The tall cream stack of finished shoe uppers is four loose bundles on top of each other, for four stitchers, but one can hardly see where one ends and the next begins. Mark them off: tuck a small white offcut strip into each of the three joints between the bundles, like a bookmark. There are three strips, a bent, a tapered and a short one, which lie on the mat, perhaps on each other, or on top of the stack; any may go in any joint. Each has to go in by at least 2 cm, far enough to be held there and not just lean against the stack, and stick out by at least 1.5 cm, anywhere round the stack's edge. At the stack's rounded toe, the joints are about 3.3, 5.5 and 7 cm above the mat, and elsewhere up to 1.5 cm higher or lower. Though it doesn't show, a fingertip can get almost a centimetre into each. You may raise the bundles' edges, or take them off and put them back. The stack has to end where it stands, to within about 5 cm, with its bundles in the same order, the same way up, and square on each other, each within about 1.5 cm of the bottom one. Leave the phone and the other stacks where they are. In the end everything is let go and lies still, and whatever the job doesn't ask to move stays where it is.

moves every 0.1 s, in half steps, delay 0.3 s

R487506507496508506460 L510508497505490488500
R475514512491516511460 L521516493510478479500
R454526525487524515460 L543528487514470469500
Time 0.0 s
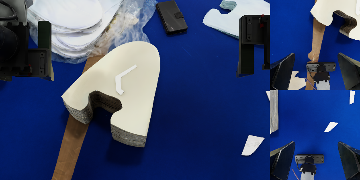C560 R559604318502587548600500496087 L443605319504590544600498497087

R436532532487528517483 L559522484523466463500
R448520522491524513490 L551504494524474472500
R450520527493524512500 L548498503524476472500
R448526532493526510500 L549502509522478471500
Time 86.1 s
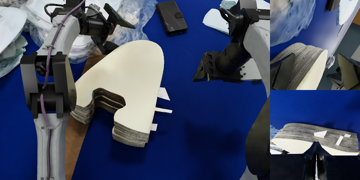C560 R539648342486598512495511401000 L490659394574556536546418534087

R468520590524470496500 L468420464512504503500
R468520590524470496500 L472434466508504503500
R466520590525470494500 L476438468508504501500
R464524588523470494500 L486440477510504501500
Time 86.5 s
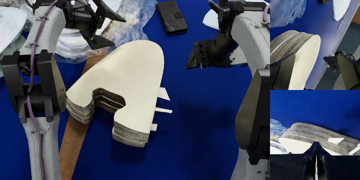C560 R536652357485597520509521403000 L482646389574555537546417531087

R460526587523470494500 L491440483514504503500
R460526585523472494500 L495440486514502503500
R456534579523470492500 L495440488516502503500
R455536571523472492500 L495442490516502503500
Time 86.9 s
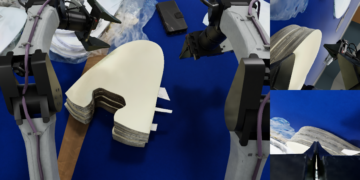C560 R533656371485595527521530407000 L479645386575556536546418533087

R455536563523474492500 L497444490514502503500
R465526548519480491500 L496452494512502503500
R467522538521480491500 L496466496508502501500
R470518534521480491500 L496486498
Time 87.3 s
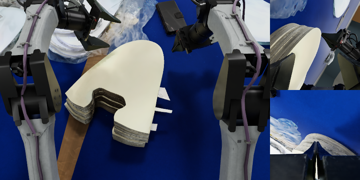C560 R529661381484593532532536412000 L479644385575556536546417532087

R470520530521480491500
R470530522517482491500
R473536514513484491500
R477536508509488493500
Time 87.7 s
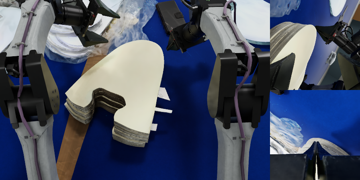C560 R525664386483591538540541418000 L479638385575554538547416527087

R479534509507492492500
R479536509504494494500
R479538509502496494500
R479540507500496494500
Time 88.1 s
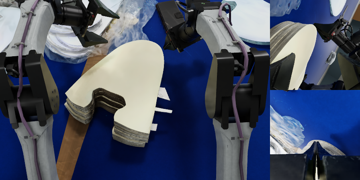C560 R522666388482589543546546424000 L478638384575555538547416527087

R482534505500496494500 L502504502
R486524505502496494500 L500504500
R487514507504498494500 L500506500
R489512507504498494500 L502506500
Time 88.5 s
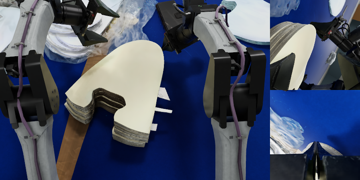C560 R521669389481589542547546424000 L478637385575554538547416527087

R489512507504498494500 L500506500
R489512507504498494500 L500506500
R490512505502498494500 L500506500
R494512502 L500506500
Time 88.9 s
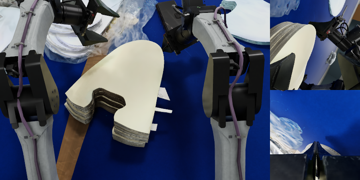C560 R520670389481589542547546424000 L478637385575554538547416527087

R500512498 L500506500
R504506498 L500506500
R504502498 L500506500
R502502498 L500504500
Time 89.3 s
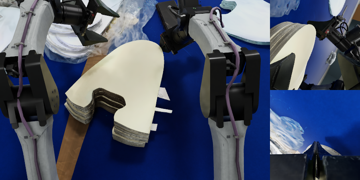C560 R518670390482588543548546426000 L478637385575554538547416527087

R502502496 L500504500
L500504500
R502502498 L500504500
L500504500
L500504500
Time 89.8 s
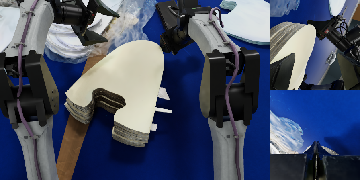C560 R519671390483588543549546426000 L478637385575554538547416527087

L500504500
L500504500
L500504500
L500504500
L500504500
L500504500
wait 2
R494498496
R486498493
R481496489
R477496484
R473494484
R473484488
R478474496508502503500
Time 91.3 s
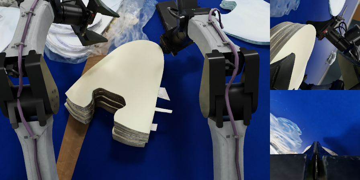C560 R518672389483589543549545426000 L478637385575554538547416527087

R480468499510504503500
R480460499510504503500
R478454498510502503500
R476450500510502503500
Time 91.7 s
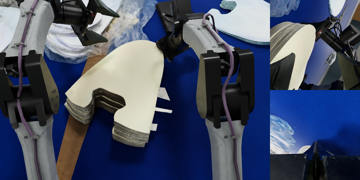C560 R515677386483591539550542424000 L478637385575554538547416527087

R478450500510500505500
R478450500510500505500
R478450500510500505500
R478450498510500505500
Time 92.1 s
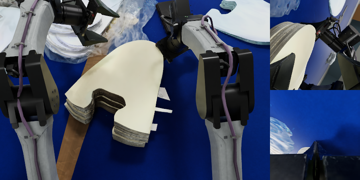C560 R515677386485591539550541424000 L478637385575554538547416527087

R478450500510500505500
R480454501510500505500
R484466503508498505500
R492484499
hold
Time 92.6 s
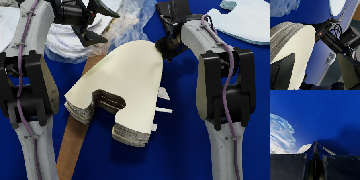C560 R514674385485590541549543424000 L478637385575554538547416527087

R500508496
R500508496
R500506496
R500506496
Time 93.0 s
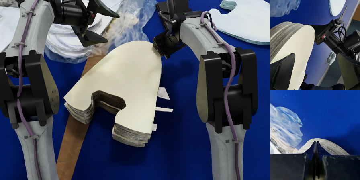C560 R513670386484588544549546426000 L478637385575554538547416527087

R500506496
R500506496
R502506496
R502506496
R502506496
R502506496
R502506496
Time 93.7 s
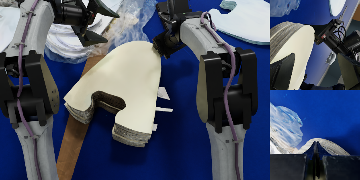C560 R512670386483588545549547426000 L478637385575554538547416527087

R502506498
R502506498
R502506498
R502506498
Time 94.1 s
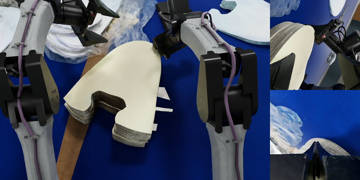C560 R512670386483588544549547426000 L478637385575554538547416527087

R502504498
R514504505 L499502490
R525502512 L495502482
R547496511492508499534 L492496473
R567492511484514501534 L488468475514500501500
R583490488482520499525 L485444481524500504500
R587492462480522497500 L485426485530500504500
R578492439478520496500 L491430487528502504500
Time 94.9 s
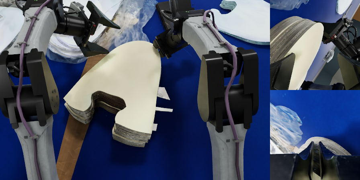C560 R513670386481589542548546425009 L478646381575557532546419535087

R559476424482520497500 L491440487526502504500
R547456425490520495500 L489446487522502502500
R541452425494520496500 L487448485522502502500
R533460454500516494500 L490444493522502502500
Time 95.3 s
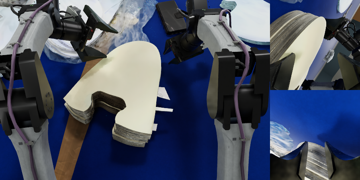C560 R525672381484593533541537417034 L477645376575557533546419536087

R531474452498518494500 L493442491524502504500
R530484444495520492500 L493442489524502504500
R531486426493522491500 L491444483522502504500
R531478456501518490500 L491444491522502502500
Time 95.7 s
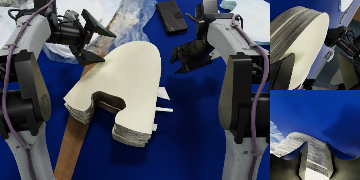C560 R529668367485595526535530411034 L475646373575557533546419536087

R531478458501520488500 L490448493522502502500
R531482452499522488500 L491450489522502502500
R531490430495524488500 L491450485522502504500
R531488456501520488500 L493450487520502503500
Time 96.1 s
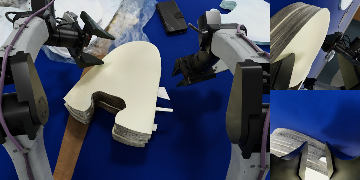C560 R529668355485597520529523407034 L475646370575557533546419535087

R529488458501520486500 L493452489520502503500
R529492452499520486500 L493454487520502503500
R529496430495524486500 L491456481520500503500
R527492454499518486500 L493456485518502503500
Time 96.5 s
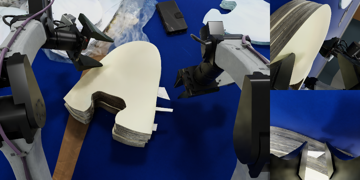C560 R530667343486598515522518404034 L474646368575556534546418534087

R523494454499520484500 L493458487518502503500
R522500443495520484500 L493460487518502503500
R520508421491522483500 L491460479516502503500
R520502447495518484500 L491460483516502503500
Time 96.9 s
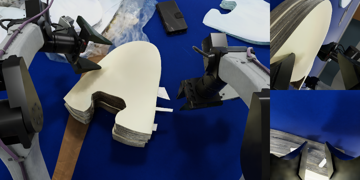C560 R530667333488599512516514402034 L473645365575556535546418534087

R502504450493518483500 L493462483516502503500
R485510451491518483500 L493464479516502503500
R478514440487520483500 L492464477514502505500
R493508459491518485500 L493466483514502505500
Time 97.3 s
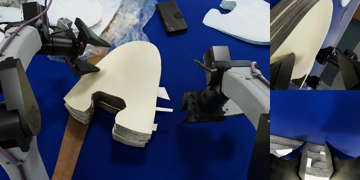C560 R531668323490599509507509401034 L472645363575556535546417533087

R493504479495514486500 L495466484514502505500
R492502493499510486500 L493468481512502503500
R486502495499506486500 L493468479512502503500
R490502497501506486500 L495470484512502503500
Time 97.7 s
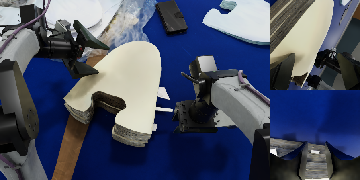C560 R525670316492600504501504400034 L471645360575555536546417532087

R496502500501506486500 L495470484512502505500
R504502502501506486500 L497470488512502505500
R504502502501504486500 L497470486512502505500
R504502504501504486500 L495472484512500505500
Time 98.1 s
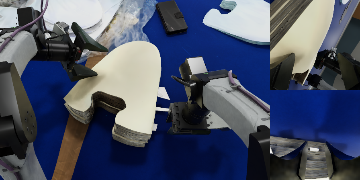C560 R520670315493600503500503400034 L470645358576555536545417531087

R500502504501502486500 L493472481512500505500
R500502506501502486500 L493472483512500505500
R505502508503502488500 L495472492512502505500
R511502511503504488500 L496472496512502505500
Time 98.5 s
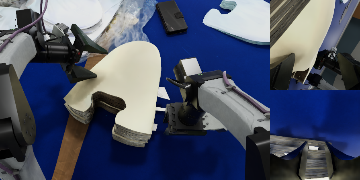C560 R518670315493600503499503400034 L470645356576554536545416531087

R515502511503504488500 L496472496512502505500
R515502511503502488500 L496472496512502505500
R515502511503502486500 L496472496512502505500
R515502511503502486500 L496474496510500505500
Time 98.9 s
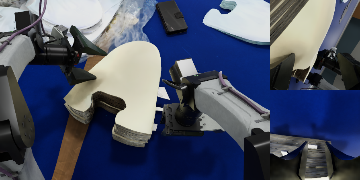C560 R517670314493600502499502400034 L470645355576554536545416531087

R513502509503502488500 L498478498508500503500
R509500509503500492500 L498488500
R506498506
R502498504 L498504500
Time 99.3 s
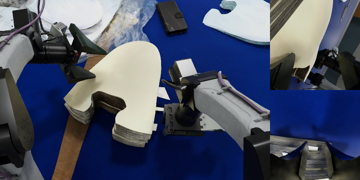C560 R518670315496600503498503400034 L470642355576554538547416527087

L498504500
L500504500
L500504500
L500504500
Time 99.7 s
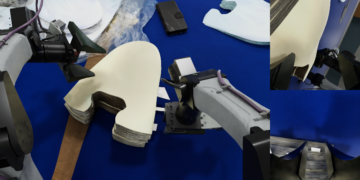C560 R519670316499600504498504400034 L470641355575553539547415526087

L500504500
L500504500
L500504500
L500504500
L500504500
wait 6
R492504501
R484508503
R476510504
R473510510
R471506514
R473502516504506502500
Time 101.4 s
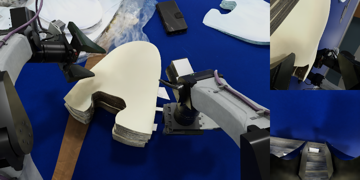C560 R517671315500600503500503400034 L469641355575553539547415526087

R475500516506506502500
R473498514506504504500
R471498512504502504500
R469498512504502506500
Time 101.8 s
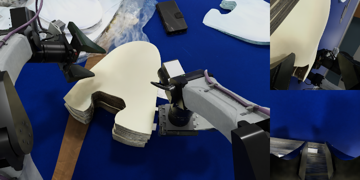C560 R514672315502600501499501400034 L469641355575553539547416526087

R473500510504502506500
R474498506504502506500
R472498506504500506500
R474498506503500508500
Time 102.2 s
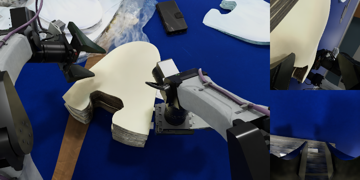C560 R512672316503600502498502400034 L469641355575553539547416526087

R475498506503500508500
R479498507501500508500
R479498507501500508500
R481498507501500508500
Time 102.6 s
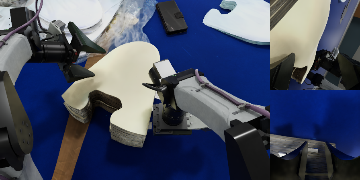C560 R511672316503600503498503400034 L469641355575553539547416526087

R481498507503500508500
R481498507503500508500
R481498507503500508500
R485498507503500508500
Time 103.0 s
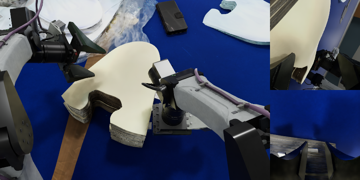C560 R511672316503600502498502400034 L469641355575554539547416526087

R489498507502500506500
R494500506
R498500504
hold
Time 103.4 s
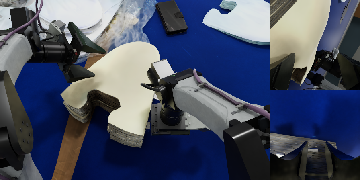C560 R510672316502600502498502400034 L469641355575554538547416526087

hold
hold
hold
hold
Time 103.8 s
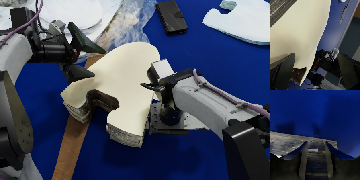C560 R508672316499600502498502400034 L469641355575554538547416526087

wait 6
R506498502502500502500 L498506500491500515460
R510498501502502504500 L494512498484500531460
R510494501503506510500 L492516497479500543460
R510490501503506514500 L490512495479502549460
R508488501503508518500 L495514490476504552460
R508486499503508520500 L493518485474504554477
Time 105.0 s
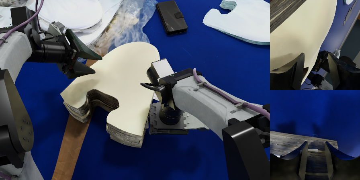C560 R508672316499600503497503400034 L468643355570561537552421532044

R508488495501508518500 L489520483472504554500
R509492493501508516500 L485520481472504554500
R509494491501508514500 L483518483472502556500
R509496491501506514500 L483518481470502556500
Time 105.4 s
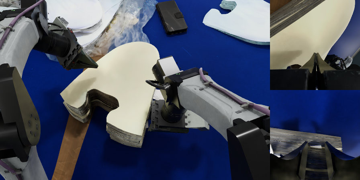C560 R508671318492600504494503400034 L467645356556577530567436538000

R509496491499506510500 L487510481477502542500
R511498491500504506500 L485508481477500540500
R511498489 L481508479475498544500
R511498489 L487502485481498537500
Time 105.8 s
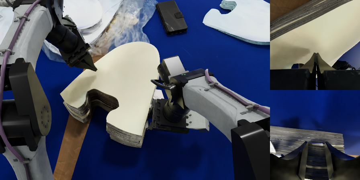C560 R507670319484599505491503400034 L466649355533593518582463543000

R511498489 L489504481479498539500
R511498489 L488504477477498542500
R509500491 L487498485481498537500
R509504493 L491496481486500527500
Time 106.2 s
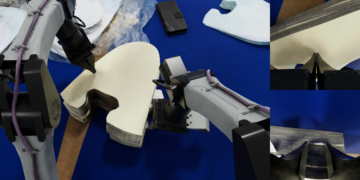C560 R507670319482598505490503401034 L465652355517598508587481545000

R506506494 L491490479491500517500
R504504494 L491486483495498512500
R504504494 L497486490497500508500
R504504496 L499486492497500508500
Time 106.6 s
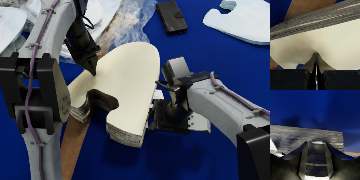C560 R508669319481598506489504401034 L464654354505600502589495546000

R502502496 L500486494
L502490496
L502498496
hold
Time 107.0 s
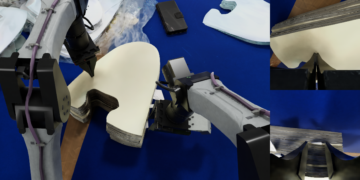C560 R508669318481598506489504401034 L463653353501600500588499547000

hold
hold
hold
hold
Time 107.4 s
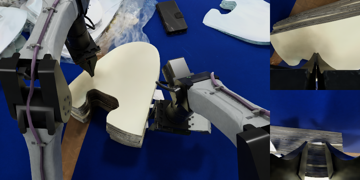C560 R508669318481598506489504401034 L463652352499600499589501546000

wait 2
R498500500
R492502499
R490502501
R488502503
R488504505
R486506505
R487508507
R487512507
R489514507
R489516507
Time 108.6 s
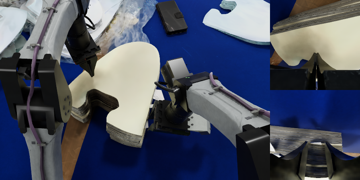C560 R507669318482598505489504401034 L463652352499600499589501546000

R489514507
R489514507
R489514509
R491514509
R491510509
R493504510
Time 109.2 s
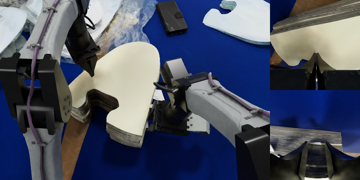C560 R507670318482598505489503401034 L463652352499600499589501546000

R495500508
R498500506
hold
hold
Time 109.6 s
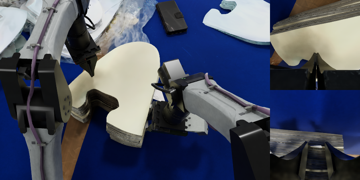C560 R506672318483598505489503401034 L463652352499600499589501546000

hold
R496498502
R494498502
R494498502
R494496502
R494496502502500502466
R494496502502500502466
R496496502500500502478
R496496502500500502479
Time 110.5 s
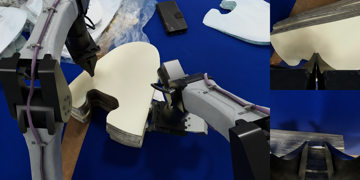C560 R506672318483598505488503401028 L463652352499600499589501546000

R496496500500498502479
R496496500
R496496500
R496496500
R496496500
R496496502
R496496502
R496496502
R496496504
R496496504
R496496504
R498498502
hold
